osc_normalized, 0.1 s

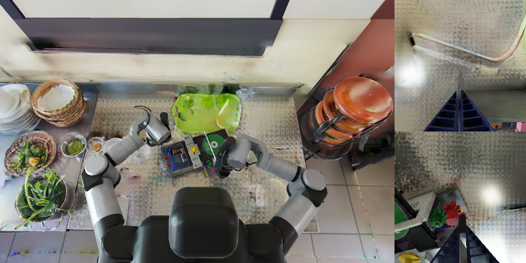R 324 -110 98, 0 18 -98, -100 -1 0, 10. L 476 171 59, 16 6 -98, 33 -94 0, 5. Camera 44 -2 1171, 41 -2 -91, 0 -100 2

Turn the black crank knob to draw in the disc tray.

[0.015, -0.015, 0.001, 0.000, 0.000, 0.000, 1.00, 0.000, 0.000, 0.000, 0.000, 0.000, 0.000, 1.00]
